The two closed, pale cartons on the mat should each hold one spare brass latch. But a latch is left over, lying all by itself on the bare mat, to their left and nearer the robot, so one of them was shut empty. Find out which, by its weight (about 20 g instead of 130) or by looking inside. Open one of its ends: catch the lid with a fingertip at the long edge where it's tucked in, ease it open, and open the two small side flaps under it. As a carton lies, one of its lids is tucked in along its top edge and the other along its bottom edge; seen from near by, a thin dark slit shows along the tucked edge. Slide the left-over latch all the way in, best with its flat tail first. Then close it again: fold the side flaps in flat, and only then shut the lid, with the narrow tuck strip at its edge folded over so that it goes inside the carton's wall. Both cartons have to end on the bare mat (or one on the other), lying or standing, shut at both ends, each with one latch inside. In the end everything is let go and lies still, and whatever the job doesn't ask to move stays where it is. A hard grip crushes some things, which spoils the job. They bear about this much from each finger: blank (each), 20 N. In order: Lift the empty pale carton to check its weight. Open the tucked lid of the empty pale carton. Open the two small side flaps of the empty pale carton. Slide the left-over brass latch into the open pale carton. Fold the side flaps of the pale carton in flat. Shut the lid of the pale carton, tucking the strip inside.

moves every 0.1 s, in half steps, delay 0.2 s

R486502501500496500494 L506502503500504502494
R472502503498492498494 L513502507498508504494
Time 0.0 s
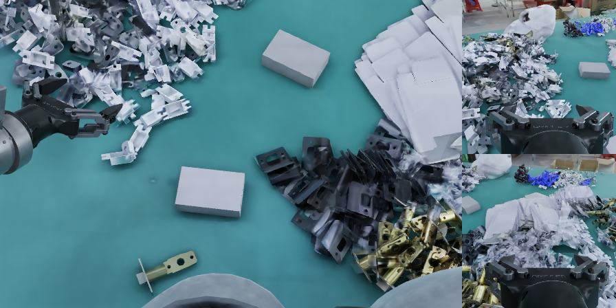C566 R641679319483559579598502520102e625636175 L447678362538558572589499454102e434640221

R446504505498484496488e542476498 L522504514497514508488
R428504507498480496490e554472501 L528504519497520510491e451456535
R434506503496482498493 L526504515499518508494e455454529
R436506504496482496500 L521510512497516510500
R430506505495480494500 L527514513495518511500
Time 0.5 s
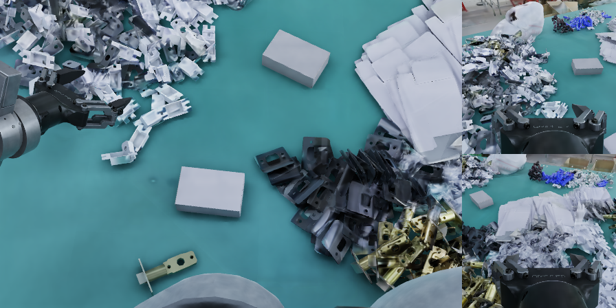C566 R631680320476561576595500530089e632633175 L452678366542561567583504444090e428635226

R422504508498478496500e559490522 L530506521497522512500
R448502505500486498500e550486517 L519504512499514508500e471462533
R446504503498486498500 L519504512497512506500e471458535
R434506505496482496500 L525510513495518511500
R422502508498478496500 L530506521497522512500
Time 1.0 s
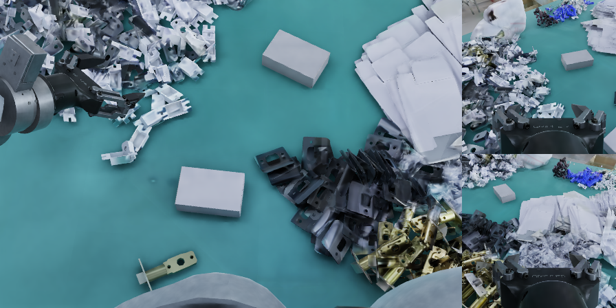C566 R616681321468564570590498543088e644631179 L458680369546566559573509433089e420626236

R448500505500484498500e554496535 L519504512499514506500
R448502505498484498500e559496544 L517506510497512506500
R436508504496480496500 L526508515497518510500e478444557
R422504508498478496500 L530502521497522512500e475428569
R450500505500486496500 L515506513497512508500
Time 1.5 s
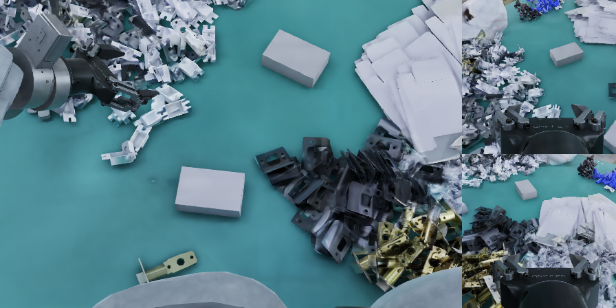C566 R601683322460567562582497557088e657631190 L465681373549572550561512422089e414617247

R448502501498484496500e600452594 L515508513499512508500
R434506503496482496500e616442637 L526508515497518510500
R428510501495476492500 L526502521497522512500
R454508501497484494500 L516502515499512506500
R456506504500484496500 L522504514498512504500
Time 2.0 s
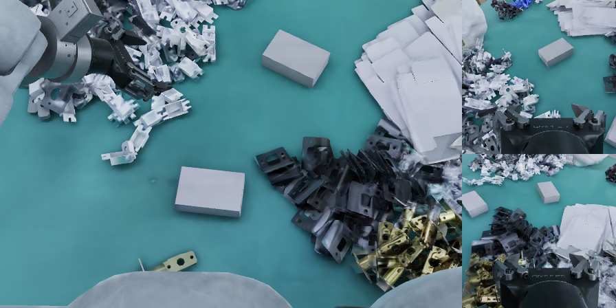C566 R585684324453570554573497568088e678626214 L471682377549577540546516413089e412609261

R438508504496480496500e536476637 L526506515497518510500
R431508509497478494500e531470666 L536502522497520510500
R457506508499484494500e516476617 L522500516499512506500
R451506509499484492500e504478622 L522502516498512504500
R437508508497480494500 L524506518497518508500
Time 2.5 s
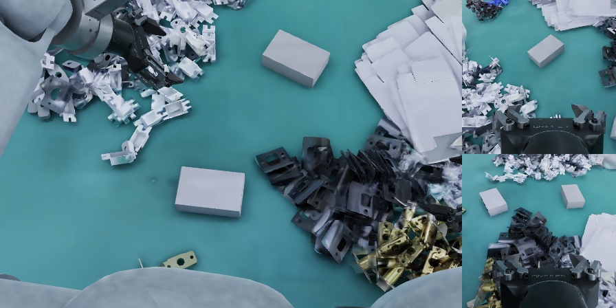C566 R571685324447572545562497578088e686621243 L477683381548582531532517407089e416617272

R427506509497476494500 L534504523497520510500
R457506508500486496500e484476600 L520502516499512506500
R457504510502486496500 L522502514499514506500
R442510506497484494500 L524508516497518510500e521496552
R427510509497480494500e450480622 L538504520497520510500e526492562
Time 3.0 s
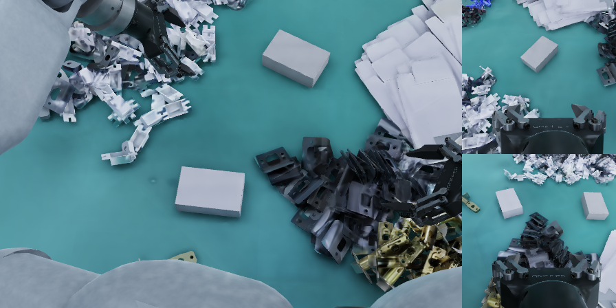C566 R557687326444575535550496587088e684617272 L483685384546586523517517403089e422622282

R455508511500486496500 L518504514497512508500
R457512510500490496500 L522502514497514506500
R444520506496488496500e449498574 L522506518497518510500
R428520507498484496500e436496585 L536504522497520510500e530484557
R459514510500490498500 L520504514499512506500e512474537
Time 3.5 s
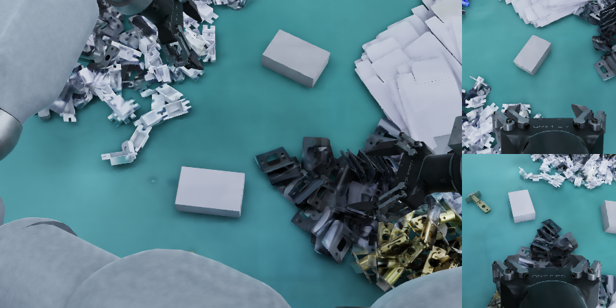C566 R542690327443578526539497592088e674615292 L489686388541590514501515401089e427622294

R458518506500492498500 L518506514499512506500
R446526507498490496500e442492560 L522512518497518510500
R430530507498488496500e427488572 L538510522497522510500
R459520510500492498500 L522506516499512506500e520474538
R458520506500494498500 L522512518497510506500e522468540
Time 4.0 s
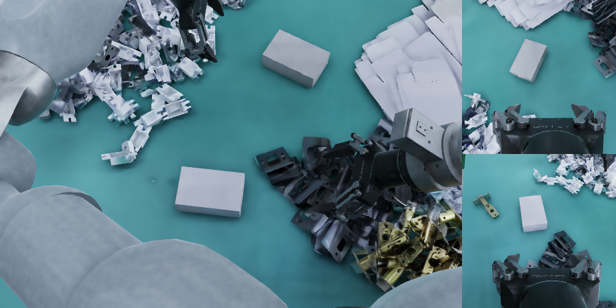C566 R528694328442579519529499596088e660615308 L496688392536593506484513402089e435619306

R446526507500492496500e435486549 L523522524497516512500
R432530507498488498500e417478557 L543528526497520512500
R461520512500492498500 L524518518497512506500
R465520512500494496500 L526522521497512506500e540476540
R452524505498492496500e435480535 L535534531497516510500e559474550
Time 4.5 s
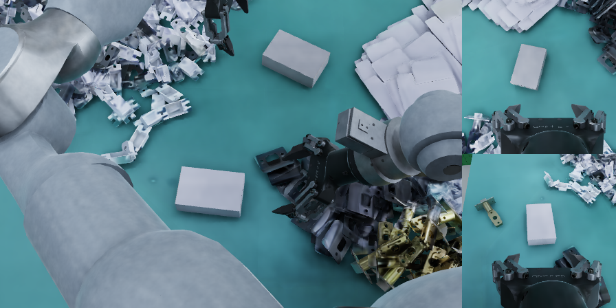C566 R515700329442580513521499598088e645612320 L504692397529596500470509405089e445616318

R448524505498492498500e427472538 L547538531499518512500
R471516509 L522526520499510508500
R485512508502498498500 L514520519499508506500
R486508503500498498500e471476515 L518520520499508506500e547480529
R488508501e470470517 L526520515498508504500e549478529
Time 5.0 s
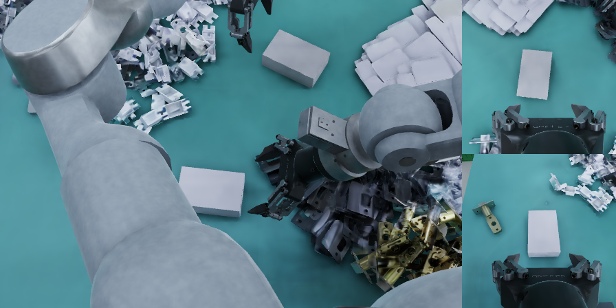C566 R505704330443581509516500599088e632609326 L513699403522597495457505410089e459613327

R490506505502496498500 L510516517499506506500
R494506503 L507514513498506504500
R494502503 L509508509
L505506508500502504500
Re489480507 L505506508e521482512
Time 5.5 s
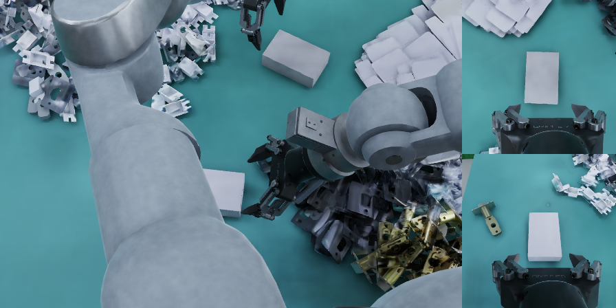C566 R502706331443582508514500599088e627605328 L518703406518598492451502413089e469611333

Re489478507 L511506507500504502500e524480514
R502502504 L501506510500504504500
L505506508498504502500
L507504505
hold
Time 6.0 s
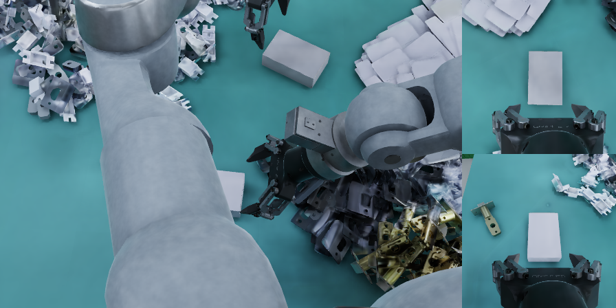C566 R502706331443582508514500599088e626603329 L520705408516598492449501414089e474608335

hold
hold
hold
hold
L504516496
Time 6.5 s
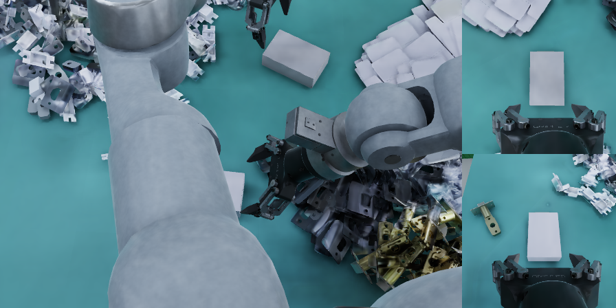C566 R502706331443582508514500599088e626603329 L520705409516598491448500415089e476609335

L505534493
L505544489
L503538492
L502528496
L502516496502500502494
L500508498500500502494e498494500
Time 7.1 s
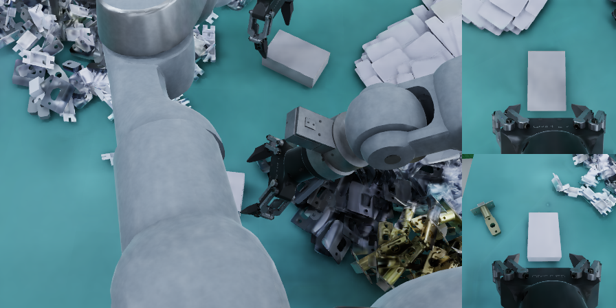C566 R502706331443582508514500599088e626603329 L521712407516598491448500415089e478611335

L500504498500500500488e500492502
L496500504502500500488
L498500502500500500488
L498500500500500500492
hold
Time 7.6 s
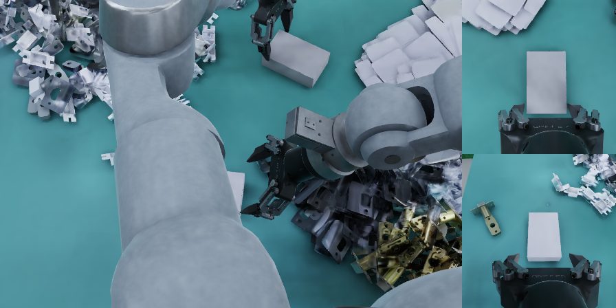C566 R502706331443582508514500599088e626603329 L521713407515598491448501415074e478611335

hold
hold
hold
L500490500
L504482498
L506474497
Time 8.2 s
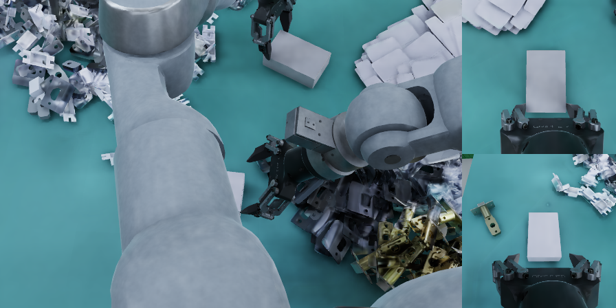C566 R502706331443582508514500599088e626603329 L522713407515598491448501415070e478611335

L510474495
L508482497
L504492500
hold
hold
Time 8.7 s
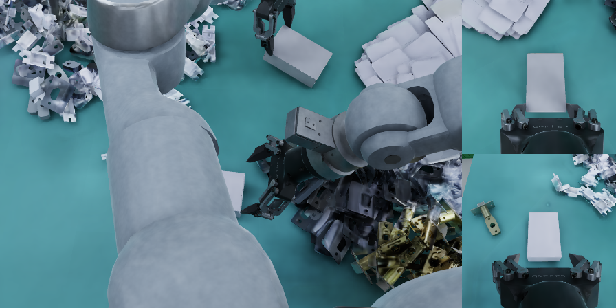C566 R502706331443582508514500599088e625603329 L523709406515599491448501415070e475609335

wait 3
R484516502 L498504502
R468534505 L498510502
R466540503 L498514502
R472536505 L500516500
R478528504 L500514498
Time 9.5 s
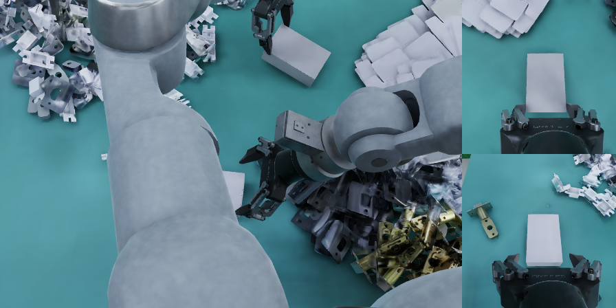C566 R498710332443582508514500599088e622605330 L522709407515598491448501415070e476609335

R488518501 L500510498
R490514499498498500500e495522494 L502510498e506490503
R488514499e495524494 L502510498e507488505
R486512501 L496506502
R488510501 L498504502
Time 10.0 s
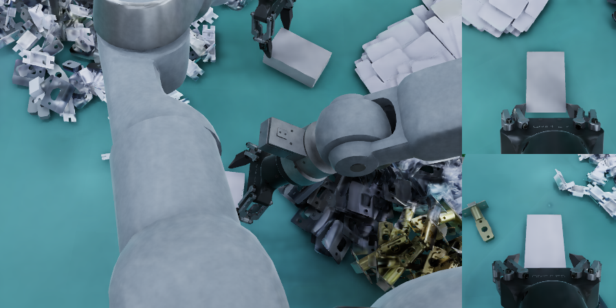C566 R494715332443582508513500599088e617610329 L522712406516598491448501415070e477609335

R490508501 L500504500
R492508501 L502506500
R492508501 L502506500
R492510499 L500508500
R496506498e501516494 L500508498
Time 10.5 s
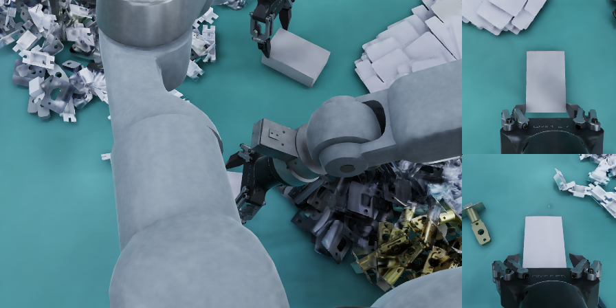C566 R492718333443582508514500599088e615613329 L521712407515598491448501415070e477608336

R500504496e506514495 L502506498e502494502
R500500498 L502504498e502492502
hold
hold
hold
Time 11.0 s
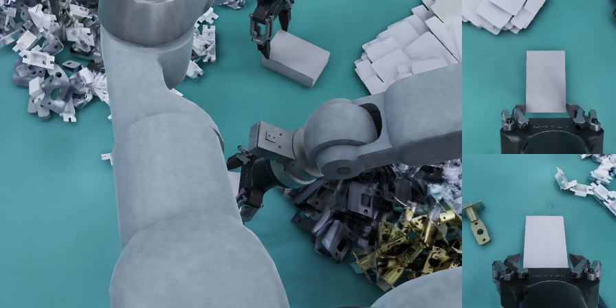C566 R491719333443582507513500599088e614615328 L521713407515598491448500415070e478608336

hold
hold
hold
hold
R500500500500500500494 L500500500500500500518
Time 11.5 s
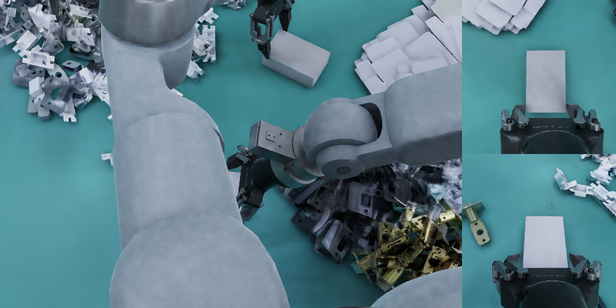C566 R491719333443582507514500599088e614615328 L521713407515598491448501415070e478608336

R500500500500500500494 L500500500500500500518
R500500500500500500488 L500500500500500500514
R500500500500500500488
R500500500500500500488
R500500500500500500488
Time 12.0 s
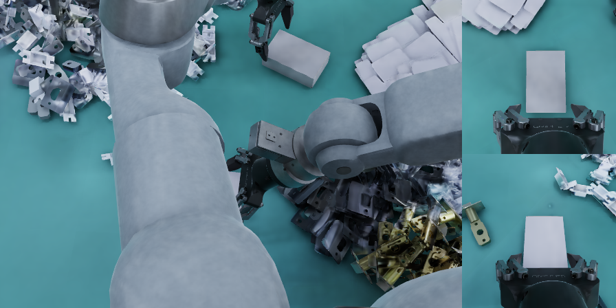C566 R491719333443582507514500599078e614615328 L521713407515598491448501415087e478608336

R500500500500500500488
R500500500500500500488
R500500500500500500494
R498500500500500500494
R500486500500500500494 L494486501
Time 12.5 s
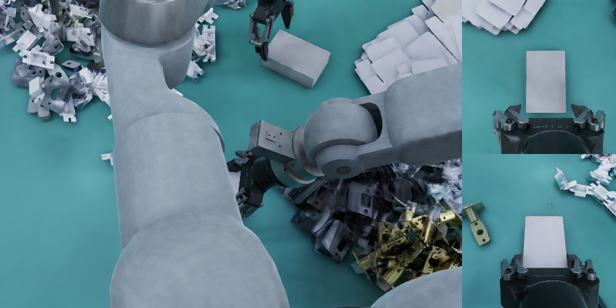C566 R491719333443582507514501599070e614615328 L521713407515598491448501415088e478608336

R500470500500500500504 L488474503
R507448509502498502500 L472450503500498500500
R516434518502496502500 L464434500500496498500
R532444533500492502500 L471436489499490494494
R543458544500488502500 L482448478499486490494
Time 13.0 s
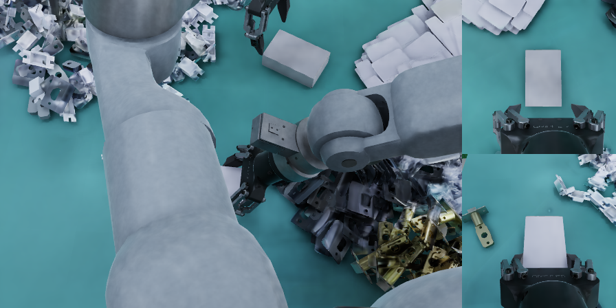C566 R492712333443582507512500599070e617611329 L518706407515598491448501414088e473604335

R545476546502492500500 L489464473497488492488
R547486549502492500500 L495472468499486490488e444474480
R551492547500488500500 L502478460499484488488e437478472
R561494562502490500500 L491484455497482488488
R541496544 L503490470497488492488
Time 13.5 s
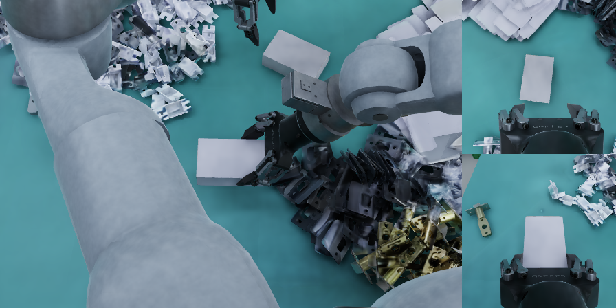C566 R502704341441581500502501600070e625600330 L514695402525597493460504408074e458598330

R540498542502494500500e523496494 L503490470499488492488
R546494542500488500500e525498493 L502486462499484488488
R557492563500490500500 L493486454497480486488
R535492545 L501492468497488490488
R539496544502494500500 L503490468497488490488
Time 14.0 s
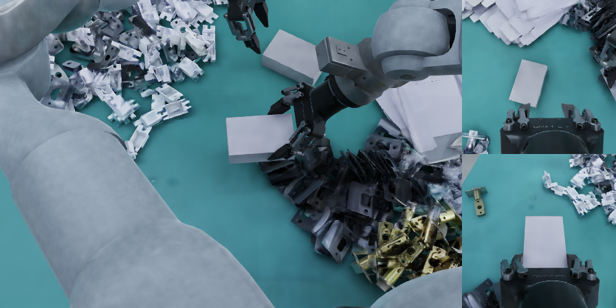C566 R514702352441581494492501600070e631597329 L513691394534594497475506403054e444597322

R548494541500490502500e519506494 L500484464499482488488
R561494562502490500500e521508492 L494484456499478488488
R536494543 L503490466497488492488
R534492541500494502500 L504488461497486490488
R545492544500490502500 L501482454498478484488
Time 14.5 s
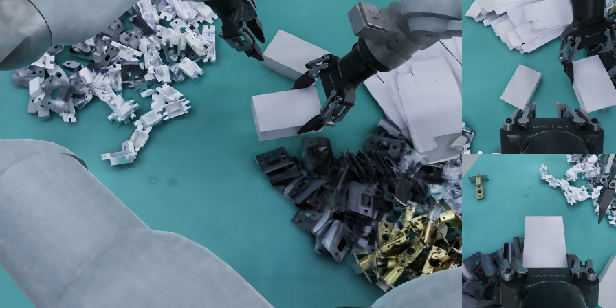C566 R525701362442581490484501599070e634596328 L513688386543590501491506401034e433597312

R548496553502494500500 L491486455497480486488
R536496541502494500500e504512498 L499482446496480484488
R527498527e504516498 L502476445498474482489
R514496519 L496488456497482490491
R507498509 L510500463497488492493
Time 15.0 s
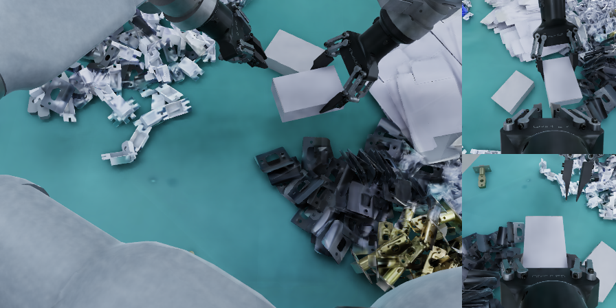C566 R534699371442580485476501597070e635596327 L513683376554583509511504401014e423598299

R500498504 L513504469499484488495
L501508472497488494500
L507512485
L512516497500498498500
Re502514498 L512520497
